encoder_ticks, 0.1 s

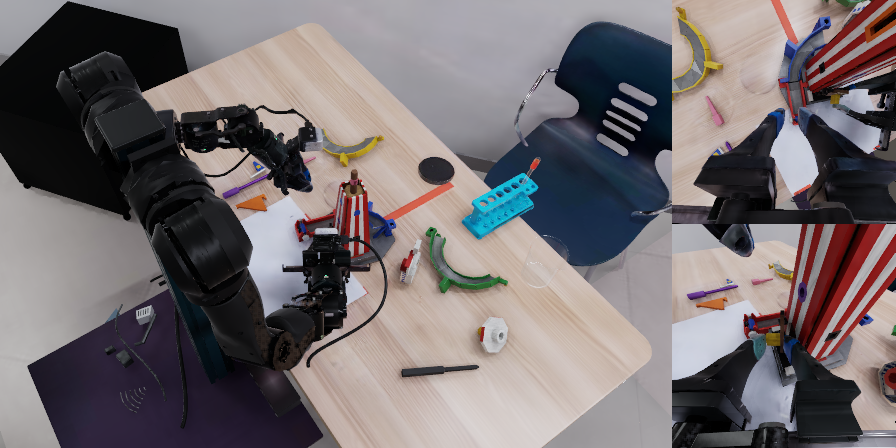R joints 8 17 -36 50 -5 26 29, 277 -6 56, 52 79 -34, 84 -55 0, 21. L joints -6 -29 26 98 -34 0 55, 301 94 118, 46 -34 -82, -46 -88 11, 16. Camera -98 -572 1094, 33 47 -82, 83 -56 1
2141,2237,1638,2617,1994,2349,2373,21,1977,1717,2346,3164,1661,2046,2677,16

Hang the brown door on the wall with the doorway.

2144,2236,1635,2610,1993,2349,2379,0,1977,1717,2346,3164,1661,2046,2677,17
